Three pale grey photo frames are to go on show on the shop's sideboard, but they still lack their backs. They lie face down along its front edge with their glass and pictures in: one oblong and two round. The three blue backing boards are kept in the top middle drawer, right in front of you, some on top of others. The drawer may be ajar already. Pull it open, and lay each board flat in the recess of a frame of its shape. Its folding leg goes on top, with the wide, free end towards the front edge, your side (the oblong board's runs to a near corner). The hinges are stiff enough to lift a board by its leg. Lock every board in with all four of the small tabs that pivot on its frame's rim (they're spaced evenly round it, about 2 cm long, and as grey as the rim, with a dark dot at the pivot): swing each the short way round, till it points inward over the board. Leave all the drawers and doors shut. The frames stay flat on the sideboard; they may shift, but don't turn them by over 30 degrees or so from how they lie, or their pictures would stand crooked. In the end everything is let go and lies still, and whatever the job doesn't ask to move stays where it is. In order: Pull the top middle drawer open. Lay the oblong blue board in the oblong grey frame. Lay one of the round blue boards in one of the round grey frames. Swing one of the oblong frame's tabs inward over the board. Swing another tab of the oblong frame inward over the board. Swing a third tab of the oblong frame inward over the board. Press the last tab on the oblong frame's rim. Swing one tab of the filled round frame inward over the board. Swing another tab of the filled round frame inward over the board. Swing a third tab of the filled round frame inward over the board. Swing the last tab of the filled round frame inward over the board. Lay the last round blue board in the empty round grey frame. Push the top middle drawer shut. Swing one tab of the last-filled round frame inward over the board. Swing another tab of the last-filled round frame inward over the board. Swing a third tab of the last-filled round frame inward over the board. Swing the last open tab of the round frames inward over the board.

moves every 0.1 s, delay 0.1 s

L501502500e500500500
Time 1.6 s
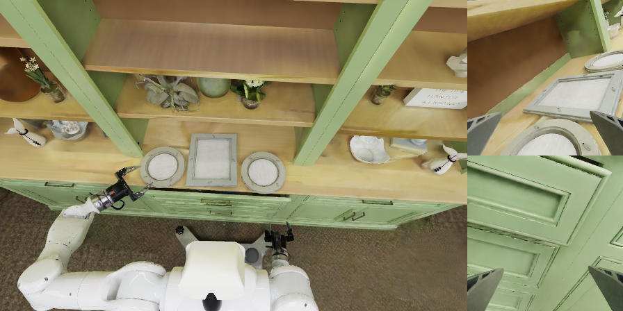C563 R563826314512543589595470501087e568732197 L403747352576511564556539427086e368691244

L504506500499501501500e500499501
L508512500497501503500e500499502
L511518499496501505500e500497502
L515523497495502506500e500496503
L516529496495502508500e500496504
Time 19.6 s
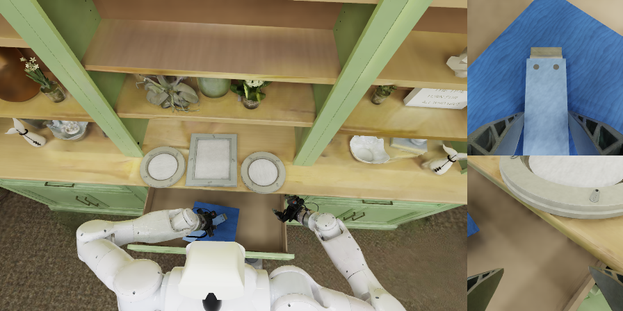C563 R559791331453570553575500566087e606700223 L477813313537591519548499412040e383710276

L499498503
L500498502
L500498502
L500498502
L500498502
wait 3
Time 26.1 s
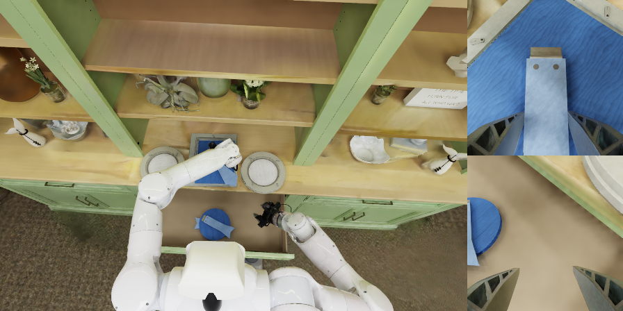C563 R529798324454578543567498575055e601713229 L478775383475591533579499561039e436688312

R461504491498494497500 Le500494501
R461503492498494498500 L499497502
R461504492498494497500
R461505491497494497500
R461504492497494497500
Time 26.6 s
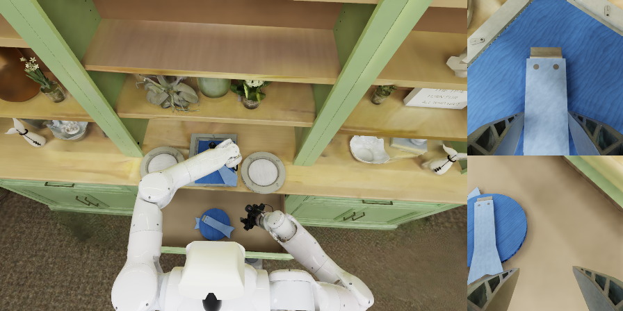C563 R511801319456583534559498581055e594725236 L478775383475591533579499561039e436688312

R463506493498494497500 L493505510
R462509492498494497500e481517525 L486510520
R464510491497494497500e480515527 L481513524
R464511493497494497500 L489512514
R465512494498495496500 L497509504
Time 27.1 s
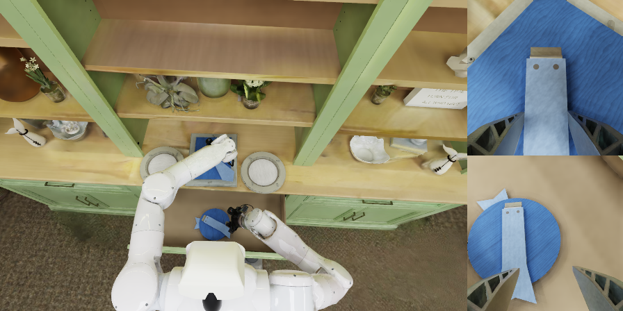C563 R494806316458587525551500586055e586732248 L473779392475591534579499561039e438689312

R468511494498496497500 L501508499
R482508498500496497500 L500505499
R485507499500497498500 L500504499
R484508497499498498500 L500504499
R484507498499498498500 L500504499
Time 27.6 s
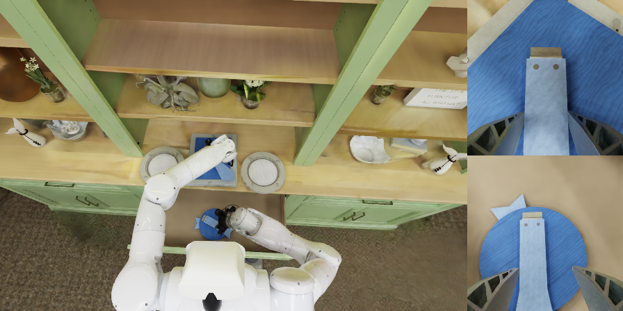C563 R482810314460589521547500588055e581733261 L473781391476591533579499561039e439691311

R488506499 L500503500
R491505499500498499500 L500503500
R492504498e494497512 L500502500
R493503499e495495514 L500502499
R494503501500499499500 L500502500
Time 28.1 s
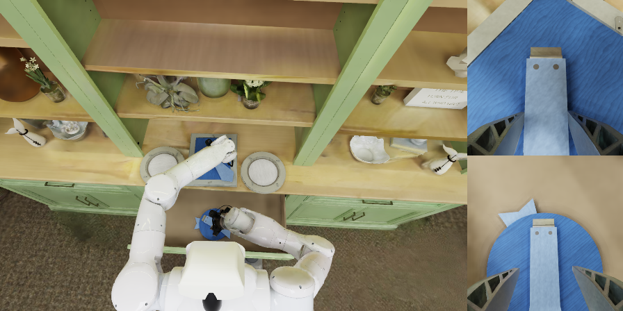C563 R477812313461590519545501589055e577732267 L473782391475591533579499561039e439691311

R494503500 L500502500
R494503499500499499500 L500503500
R495502499e496494513 L500502499
R498501500e499493512 L500502499
R501500503
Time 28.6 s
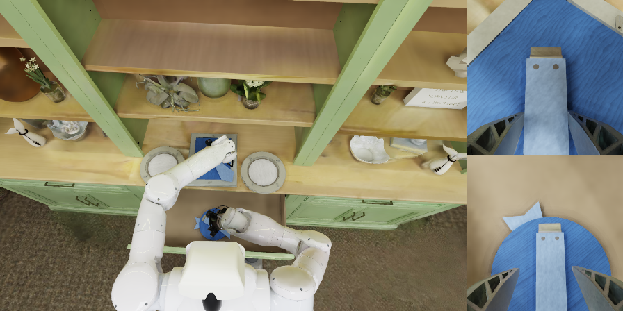C563 R474813313461590518544501590055e575731271 L473782391475591534579499561039e440691311

R502501501
hold
hold
L500500500500501500516
L500499500500501500516
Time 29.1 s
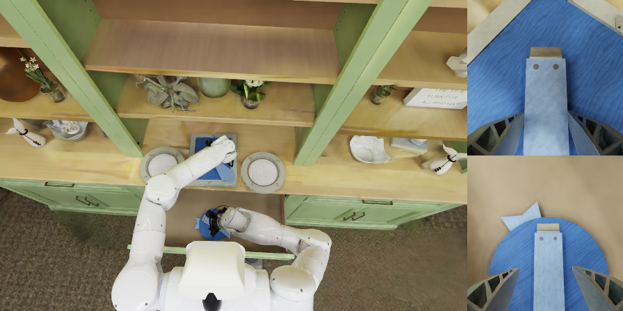C563 R475813313461590518544500590055e575730273 L474782392476591534580499561042e439691311

L499499499500500500512
Re501490513 L498499499
Re501487516 L498491499
R502500503 L498484499
L502478489502505501500
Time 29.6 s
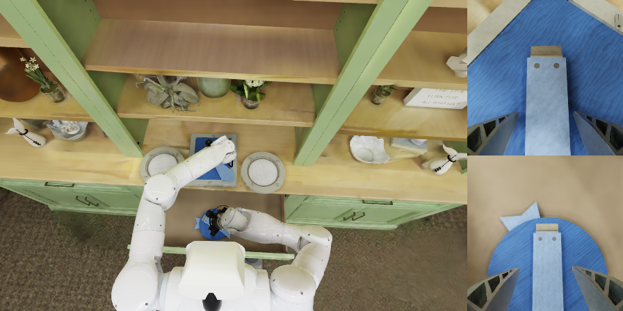C563 R475813313462590519543500590055e576727276 L473780391476591534580499560054e436690311

L505477477503510501500
Re500487515 L503482477502510501500
Re500484517 L501481478502509502500
R503500503 L503479474503510502500
L504481478503509501500
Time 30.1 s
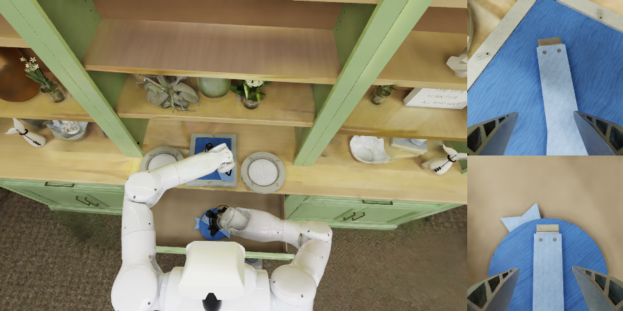C563 R475813313462590519543500590055e576724279 L475771378481589541589498546054e424683310

L502481478503509501500
Re499487514 L502479474503511502500
Re498485516 L503482477503510502500e485477494
R502515503 L502482478503509501500e488475493
R501527501 L502481478503509502500
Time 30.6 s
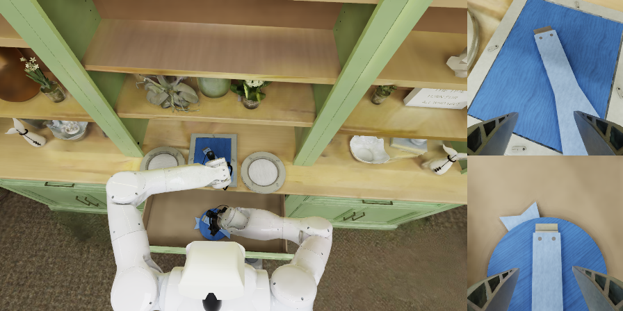C563 R475815314461590519543499590055e576722282 L477764366487587548595498530054e415675308

R503531498499501499500 L502482479502508501500
R502520498 L501489488502505501500
R500512498 L500490491502504501500
R499509499 L501490490502505501500e498482496
R500509499e495495508 L501489490502504501500e498480495
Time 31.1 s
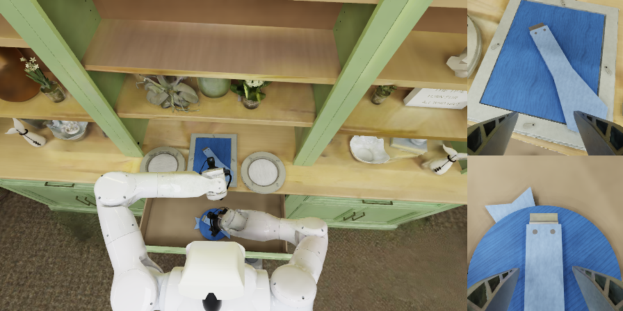C563 R475824314462591519544499590055e573724282 L478758358491586551598498519054e411670305

R500507498e496494508 L500490493502503501500
R501505501 L501493493501503501500
R500504501 L500494495
R500504501 L500493496501502501500
R500504500 L500493496501503500500e499488496
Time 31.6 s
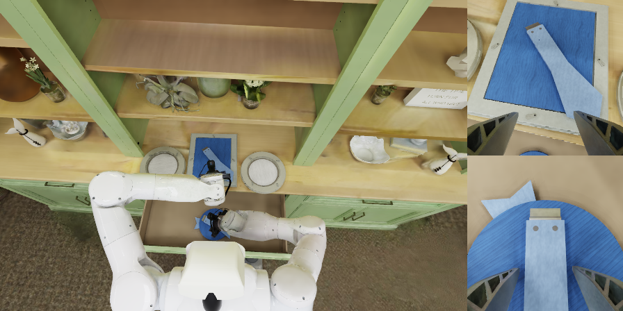C563 R475827314462591519544500590055e572723283 L478756355493585553599499515054e410665304

R500504500 L500493496e499487496
R500504499 L498494497501501501500
R501504499 L499496499
R502504499 L499498500
R502504498 L499498501
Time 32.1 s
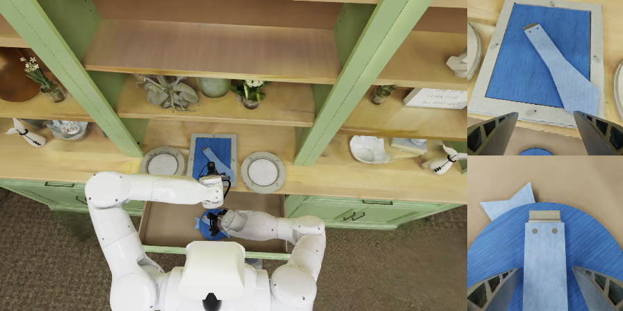C563 R475827314462590519544500590055e571724283 L478755353494585553599499512054e410662303

R502504498 L499497501
R502504498 L500498501
R503504498
R503504498
R503504498
R503504498
R503504498
R503504498
R503504498
R503504498
R503504498499501500471 L498510501501503500460
